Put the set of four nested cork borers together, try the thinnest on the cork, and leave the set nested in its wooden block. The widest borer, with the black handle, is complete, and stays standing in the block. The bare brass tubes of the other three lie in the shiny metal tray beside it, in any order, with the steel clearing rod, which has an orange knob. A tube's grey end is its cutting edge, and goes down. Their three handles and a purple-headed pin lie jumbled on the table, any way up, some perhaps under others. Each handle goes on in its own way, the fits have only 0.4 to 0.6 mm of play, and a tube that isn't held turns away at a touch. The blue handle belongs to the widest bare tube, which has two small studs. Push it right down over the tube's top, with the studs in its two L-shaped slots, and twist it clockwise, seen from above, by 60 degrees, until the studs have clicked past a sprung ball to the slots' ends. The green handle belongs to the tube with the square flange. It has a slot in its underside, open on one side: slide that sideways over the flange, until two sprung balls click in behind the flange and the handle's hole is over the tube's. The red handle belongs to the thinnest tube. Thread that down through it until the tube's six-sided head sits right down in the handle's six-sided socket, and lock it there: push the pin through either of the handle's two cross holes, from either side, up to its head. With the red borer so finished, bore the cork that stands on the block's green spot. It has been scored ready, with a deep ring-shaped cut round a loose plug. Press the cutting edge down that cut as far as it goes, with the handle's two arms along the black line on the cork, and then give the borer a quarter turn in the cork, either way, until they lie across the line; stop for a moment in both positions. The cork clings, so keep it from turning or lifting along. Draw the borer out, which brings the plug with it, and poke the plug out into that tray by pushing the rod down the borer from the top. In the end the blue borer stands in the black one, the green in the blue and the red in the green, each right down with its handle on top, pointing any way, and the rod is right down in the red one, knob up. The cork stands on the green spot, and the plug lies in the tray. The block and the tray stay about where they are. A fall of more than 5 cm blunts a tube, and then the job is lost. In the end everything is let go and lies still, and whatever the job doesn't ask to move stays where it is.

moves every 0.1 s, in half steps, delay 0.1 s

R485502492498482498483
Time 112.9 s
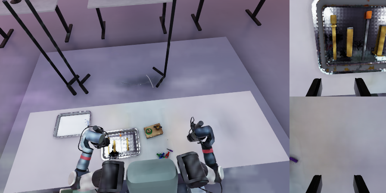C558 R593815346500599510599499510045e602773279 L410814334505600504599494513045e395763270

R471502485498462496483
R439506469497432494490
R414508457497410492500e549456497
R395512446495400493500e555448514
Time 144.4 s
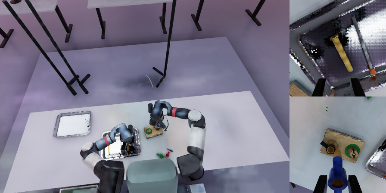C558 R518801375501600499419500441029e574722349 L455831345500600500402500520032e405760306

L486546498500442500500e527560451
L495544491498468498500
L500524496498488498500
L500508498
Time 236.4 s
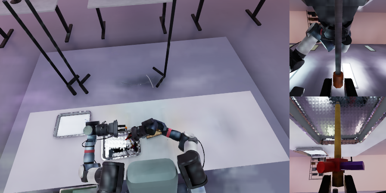C558 R459810350421561491510498401017e567769328 L460763352599503510490501599015e404771282

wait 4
R502500504
R501498508
R499498506
hold
hold
hold
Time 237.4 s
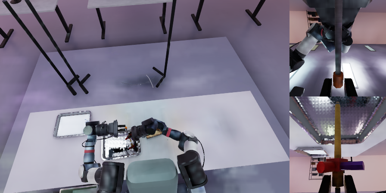C558 R459810351422561491510498401017e567769329 L460763352599503510490501599015e404771282

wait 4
R500498500
hold
R500496500
R500494500
R500494500
R500494500
R502494500
R502494502
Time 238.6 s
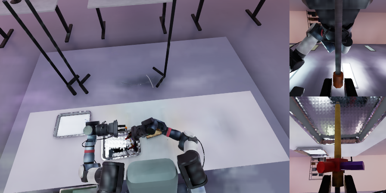C558 R459809351421561491510498401017e567768329 L460763352599503510490501599015e404771282

R502494502
R500494502
R500492502
R500490502
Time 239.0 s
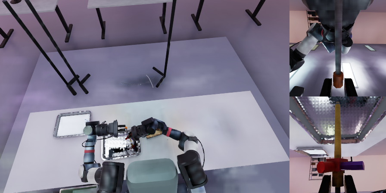C558 R459808351422561491510498401017e567768329 L460763352599503510490501599015e404771282

R500494500
hold
hold
hold
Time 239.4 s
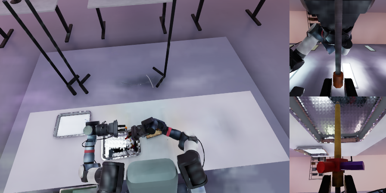C558 R459808351421561491510498401017e567768329 L460763352599503510490501599015e404772282

L500516500
L500530498
L500556498
L502574498
L502586498
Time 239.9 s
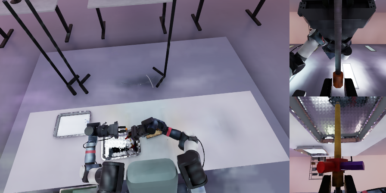C558 R459808351422561491510499401017e567768329 L460773351599503510490500599015e407773282

L502590498
L502588498
L504584498e510504515
L502564498e504498517
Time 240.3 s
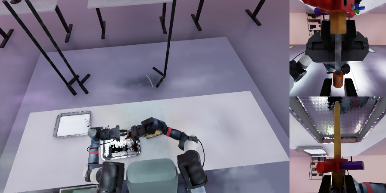C558 R459808351422562491510498401017e567768329 L460791351599502511489500599015e410776283

L502546498
L502532498
L502530498
L502526498
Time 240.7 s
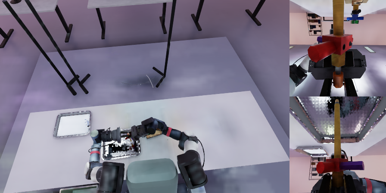C558 R459808351422561491510498401017e567768329 L460798351599502511489500599015e411776285

L502522498
L500514498e493494507
L500504498e491492505
hold
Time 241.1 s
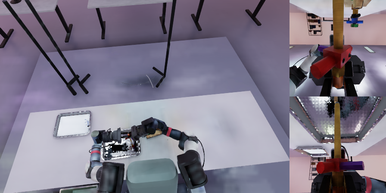C558 R459808351422561491510498401017e567768329 L460801351599502511489501599015e411776286

hold
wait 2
L500502498498502500514
L500502498498502500510
L502502500498500500508
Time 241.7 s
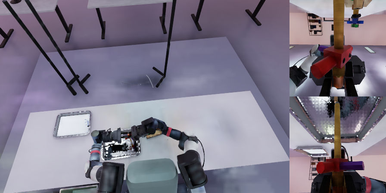C558 R459807351421561491510498401017e567768329 L460801351599503510490502600024e411775286

hold
hold
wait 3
L480500498
L458498495
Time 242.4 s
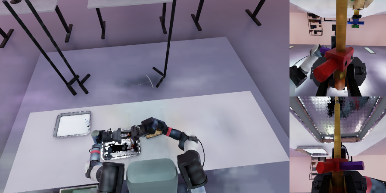C558 R459807351421561491510498401017e568768329 L460801351599502510490502599024e411775287

R512500501 L440484496
R522498502 L432472497
R528490503 L446474498
R528480503 L462478498e470472503
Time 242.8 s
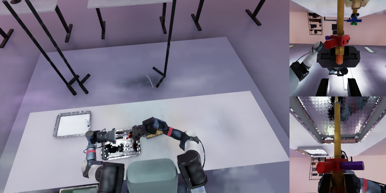C558 R462807351422562491510498401017e571767329 L448797349599502510490502599024e406771287

R528460505 L482488498e476478499
R526442505 L492500497
R549426513
R574420520
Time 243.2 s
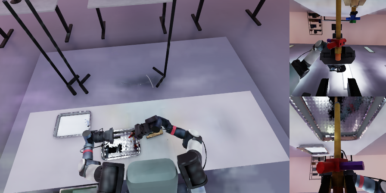C558 R469797352422561490511498401017e578764330 L446796349599502510490502599024e403769288

R597428533e571472492
R605436533e572476482
R613446536502500502490 Le488486503
R615448537 Le486486502
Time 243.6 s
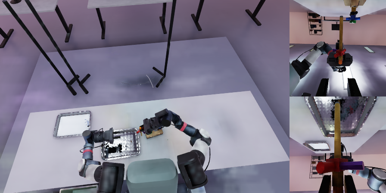C558 R487785358421561491511498401017e590758329 L446796349599502511489502599024e403768288

R616456541
R616462545
R609478548500502502490
R599490549
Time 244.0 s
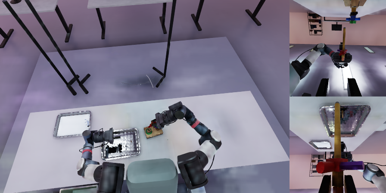C558 R512776367421560491512500401017e602751325 L446796349599502510490502599024e401767288

R564508537
R533516528e494510497 Le489488505
R511512511e492514499 Le490488503
R502502504
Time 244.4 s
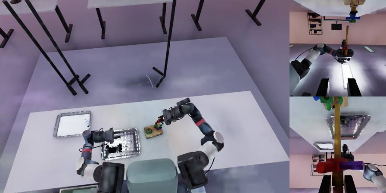C558 R521778373421560491511499401017e604750324 L445796349599503510490502599024e401766288

hold
hold
hold
hold
